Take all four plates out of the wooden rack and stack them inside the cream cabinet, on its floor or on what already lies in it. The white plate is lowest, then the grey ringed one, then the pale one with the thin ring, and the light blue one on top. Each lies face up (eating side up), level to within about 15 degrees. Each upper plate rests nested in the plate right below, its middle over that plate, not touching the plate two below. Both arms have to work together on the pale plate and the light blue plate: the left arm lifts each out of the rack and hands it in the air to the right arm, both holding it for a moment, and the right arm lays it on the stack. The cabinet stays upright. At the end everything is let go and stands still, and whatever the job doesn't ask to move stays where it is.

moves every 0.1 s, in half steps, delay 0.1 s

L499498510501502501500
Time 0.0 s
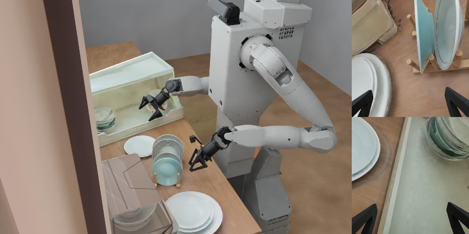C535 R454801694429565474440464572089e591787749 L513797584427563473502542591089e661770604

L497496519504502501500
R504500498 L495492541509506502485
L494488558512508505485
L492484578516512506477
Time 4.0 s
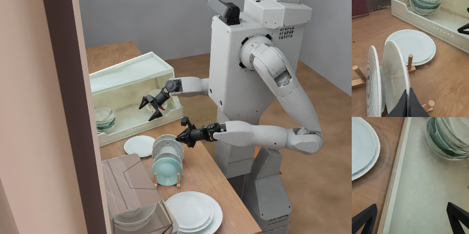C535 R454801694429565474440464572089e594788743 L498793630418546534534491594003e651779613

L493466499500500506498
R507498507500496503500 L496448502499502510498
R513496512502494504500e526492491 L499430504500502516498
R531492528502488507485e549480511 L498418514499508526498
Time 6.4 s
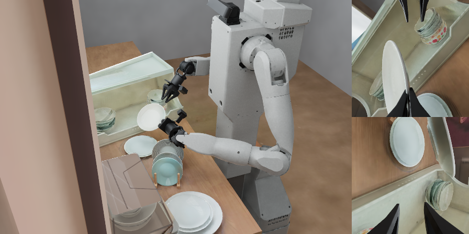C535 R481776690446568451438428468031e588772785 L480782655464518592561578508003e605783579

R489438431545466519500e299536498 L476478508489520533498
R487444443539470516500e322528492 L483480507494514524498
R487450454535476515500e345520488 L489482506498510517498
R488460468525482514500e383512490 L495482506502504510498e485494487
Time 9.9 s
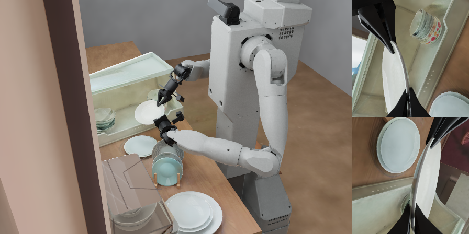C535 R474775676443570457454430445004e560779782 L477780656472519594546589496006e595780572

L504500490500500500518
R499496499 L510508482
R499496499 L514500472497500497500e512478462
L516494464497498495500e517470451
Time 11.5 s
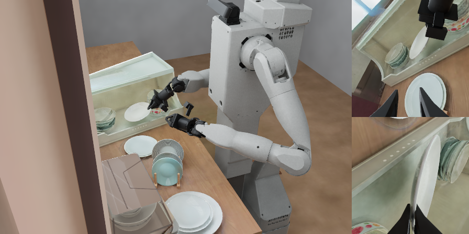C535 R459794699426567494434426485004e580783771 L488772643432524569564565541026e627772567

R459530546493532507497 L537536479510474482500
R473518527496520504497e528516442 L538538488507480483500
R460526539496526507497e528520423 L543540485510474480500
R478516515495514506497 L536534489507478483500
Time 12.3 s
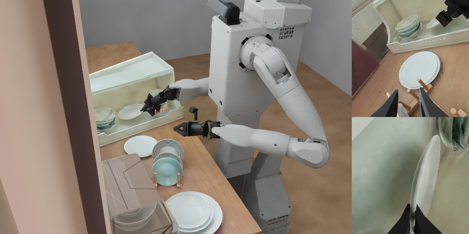C535 R448806713424563513437423507004e586787753 L497779633415530544553547571026e648768577

R482516505496508502497 L540534479512470481500
R481512510499506504497 L548544476517462475500
R479506511500504506497e502506467 L555546466520452472500
R490498502e507504468 L545546479520462475500
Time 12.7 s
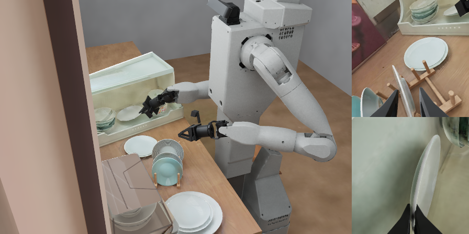C535 R446810714424563514438422511004e587789747 L503784625410537524537536586026e657767587

R496494496 L529536486517470481500
R494490495 L509524484509480487500
R493490499 L498516490505488491500
R492490501 L496512502505498494500
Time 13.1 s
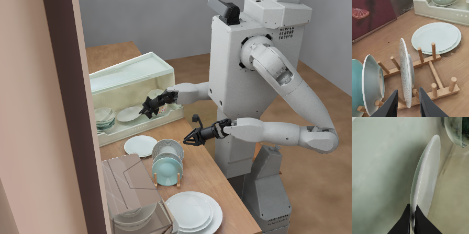C535 R446811714424563514438423512004e588789743 L507789620411545509521524595026e663768602

R494490500e502502483 L493510502
R496494502e503502484 L497510503
L502512507
R501500496 L505512510
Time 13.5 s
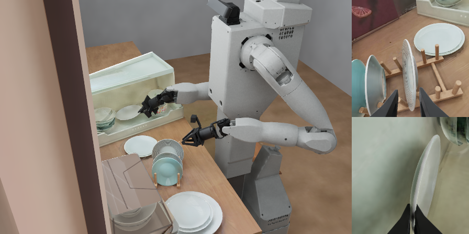C535 R445810715423562515439422511004e588789742 L505788619411545508520523595026e662769602

L505512510
L506512511
L506512511
L504510504
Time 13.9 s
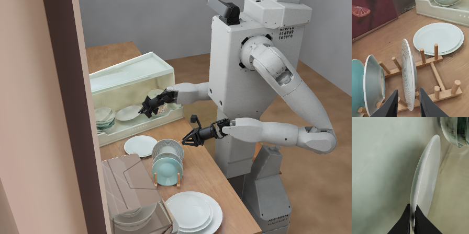C535 R445810714423562514439422511004e588789742 L505788619411545509521522595026e662770603

L504506504
L502504504
hold
hold
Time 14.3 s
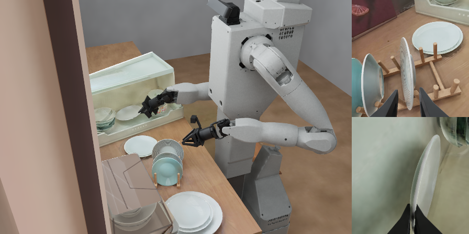C535 R445810714423562514439422511004e588789742 L506789620412546509521522595026e662770603

hold
hold
R499506501 L493508502500498500500
R497514503501502499497 L488516505501496499500
R498520506503504497497 L472524507
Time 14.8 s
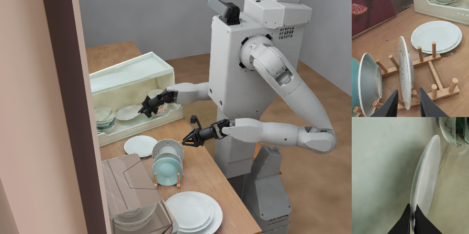C535 R444810714423562515439421511004e588789742 L505791621412547509521521595026e661770603

R499524504503504497497 L459522504
R499514501501502499514 L459514498
R500508500501502499505 L469508496
R500508500498500490513 L483502498501498501474
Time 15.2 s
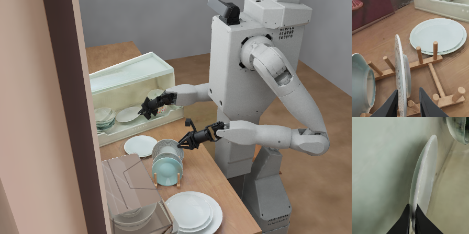C535 R444812715423562517439421510009e587790741 L500795621412547509520520596026e656775606

R503516497496500480508 L493500499501500501474
R508514497494500476510 L497500500500500500488
R511508496494500476505
R522502496496500478500e490504494 L496482502500500503500
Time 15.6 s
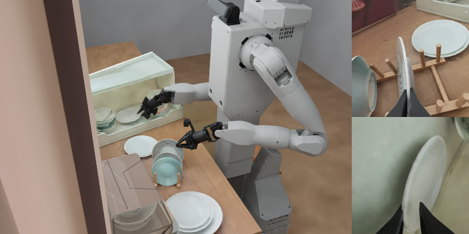C535 R445813715431570516431429513021e584790741 L498795621412547508519521596004e654776606

R531500492496500480500e498502493 L492464501500500506500
R531490490495500485500 L495448503499502510497
R529486488495500488500 L496432507501506517497
R526472483497494492500 L498416514499512526497
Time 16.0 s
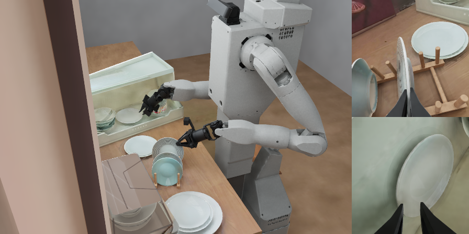C535 R448810714438577515425436514022e583791741 L498792622411545509520520596004e654776606

R524462476498490496500 L498414514495514530497
R532446458497478500500 L494426519488522535497
R537438450497468503500 L487436521485528538497
R546436436496456504500 L476458521480534538497
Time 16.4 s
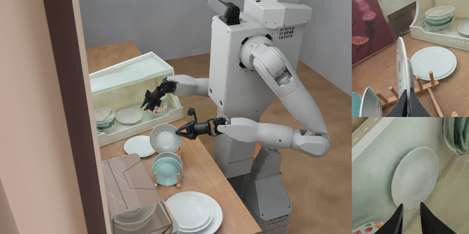C535 R452796706434575504425434505022e583790744 L497777627406525522529530591004e654773598

R555446429496448504500 L466472520474538538497
R556448422496444507506 L459480519470540537497
R556448422496442510506 L457482518470540537497
R555452420496440510500 L456482517470540537497
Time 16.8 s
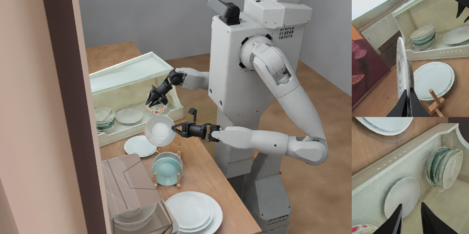C535 R460784692432570479432429483025e584788753 L492776632410511542542550575004e647773585

R556454422496442510500 L457484515470540537497
R553458422496444510500 L460484512471540536497
R552460423496444510500e452488557 L462484512469540534497
R543470436498454509500e450490547 L464484511471540533497
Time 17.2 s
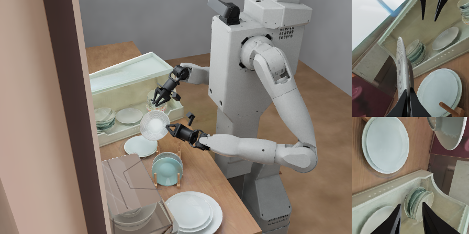C535 R473772674442561446453421460027e579785765 L485778637427505568547576544004e630774573

R531472450501462508500 L467482511472540534497
R522486466500474506500 L469482508476532530497
R518494476499482501500 L472482505480526525497
R511506491501492499500 L479480506490518518497
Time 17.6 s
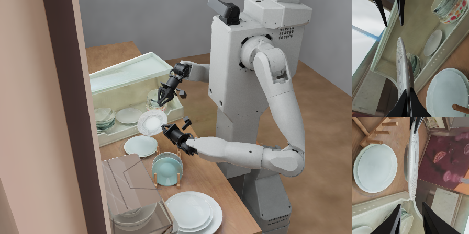C535 R476766666449556435467417454027e572784770 L481779639443508582542589520004e618774567

R507512498504496496500 L485482505495512512497
R504514501504498496500 L492480503501506508497
R504514501 L496482502503502505497
R504514501 L497482503
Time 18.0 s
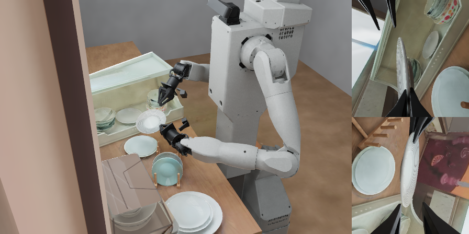C535 R477765665451556433468417454027e571784771 L479779639449510586538592512004e612774565

R504516501 L497482503
R504512501 L497482503
R503508500 L499484501
R501504501 L499488501
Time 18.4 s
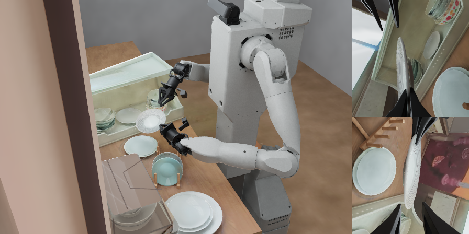C535 R477766665451557434468418453027e571784771 L479778640449509586538592513004e612774565

L500492500
L499496499
hold
hold
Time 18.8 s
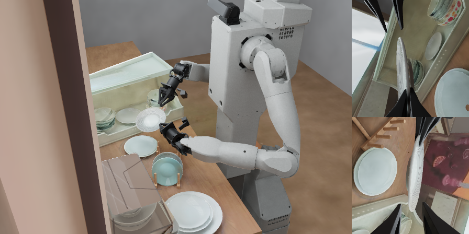C535 R477766665452557434468418453027e571784771 L479777640449508586537592513004e612774565

hold
R495510493497502500500
R492518488496504502500
R483528477
R478530470497502500500
R477524472 Le496492486
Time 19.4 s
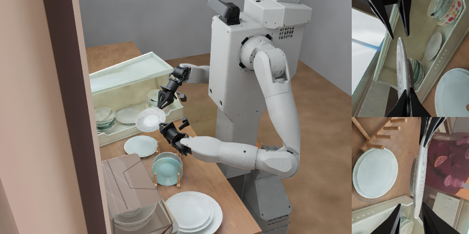C535 R476771662451557434467418454027e572785769 L479777640449508586537592514004e612774565

R479512479 Le496490483
R488504489499500501474
R497498495499500501474
R497500500500500500487
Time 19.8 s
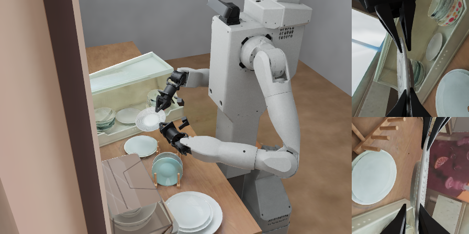C535 R473773658451555433468416455004e570786766 L479777640450508586537592513004e611774564

hold
hold
hold
hold
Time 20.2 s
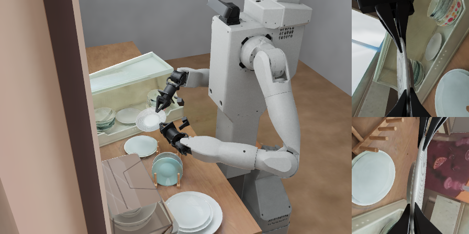C535 R473773658451555433468416455004e570786766 L479777640450508586537592513004e611773564

hold
L499498499500500500523
L499498499500500500523
L507502493497500500518
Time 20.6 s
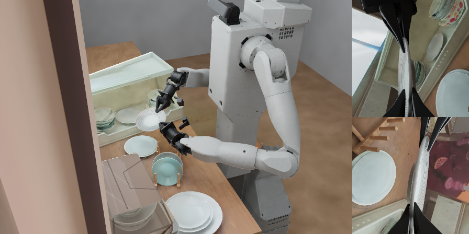C535 R473774659451556433467417454004e570786766 L478775640449506586536592516024e612773563

R501494499 L515508484
R501496499 L525506469500500497500
L530508457500498494500e533462460
R498502509500506500497 L538514448503490487500e548452455
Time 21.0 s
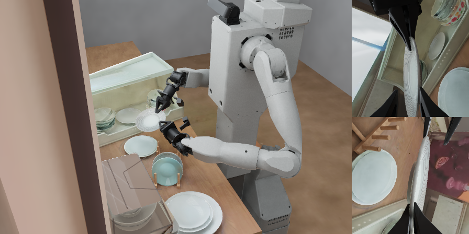C535 R473774659451557434467418454004e570786766 L480774636448505585536592517026e614771561

R493504517497512500497 L545524443503486479500
R484510536497524500497 L546536448508480470500
R480518552499532499497 L550546459510476461500
R475532574500542497497 L548548467516470455500
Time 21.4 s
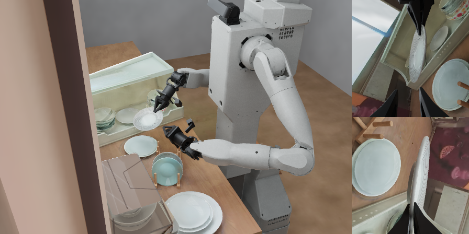C535 R470777665443557441461418457004e575786766 L485773624437506578544585529027e624761553

R468538587497550497497 L546544472519466455500
R462544597499558499497 L544544472520466453500
R460548596497560500497 L547546475521468452500
R456542592496558504497e546500458 L545544473521470452500
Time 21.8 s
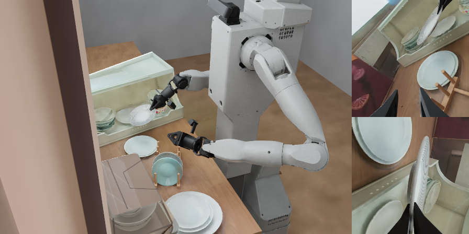C535 R462787686425559470446419476004e589784761 L492779615421517559556560557027e637753552

R449534594496558510497e531506450 L544542472523470453500
R446534588499556513497 L544540472523470453500
R444536584498554514497 L544540472524472455500
R451538564495542512497 L544540475526472453500e542492522
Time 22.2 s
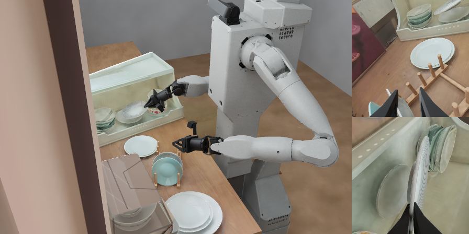C535 R453794704416554498446416496004e594785752 L496783608416531545554535577027e644749552

R455538551496534510497 L542540473526472453500e539502529
R464532535498522509497 L534534477526474459495
R471528520499512507497 L527532484525478463495
R483516507500504506497 L518526486517484472500
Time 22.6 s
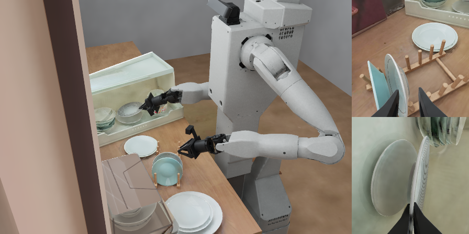C535 R446803714415550515451413508004e594787742 L502788601420549534542505591023e650749555

R489510504 L509518490512490481500
R492496501 L505512497508496488500
R493490499 L500510500505498494500
R493486499 L499506501
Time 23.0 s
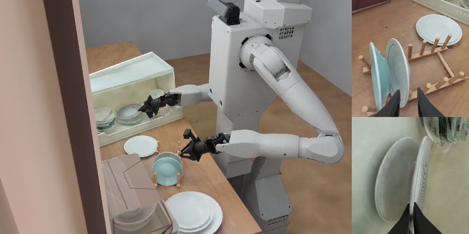C535 R445807714415549516451413508004e593788741 L503790599423556532534494594021e651751558

R493488499 L503508503
R493488499 L506510502
R496490499 L506510502
R497494500 L504510504
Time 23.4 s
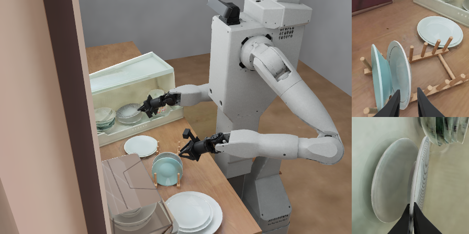C535 R444806714414548516452412508004e593788741 L502789598423555531534494594021e650752559

R499496501 L506512505
L504508504
L503504503
L503502503
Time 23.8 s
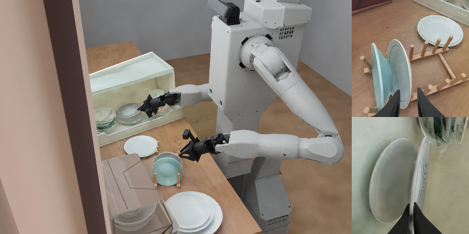C535 R444805714414548516453412509004e593788741 L502790598423556532534493594021e650752559

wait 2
R499506501498504496497 L495510506
R497514503498506493497 L489520509503500500500
R496518502499508492497 L475526513
R497522500499506492497 L462524509
